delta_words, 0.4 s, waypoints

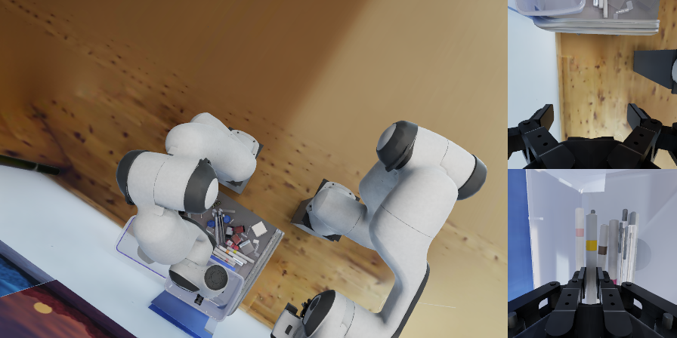R -188 1197 -273, -25 92 -31, 44 39 81, 12. L 128 941 -302, -2 100 -4, 52 4 85, 85. Camera 1259, 0 99 16, 100 0 0

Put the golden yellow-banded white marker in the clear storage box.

R left 7 down 12 near 14 tipnear 1 tipleft 1 open 15
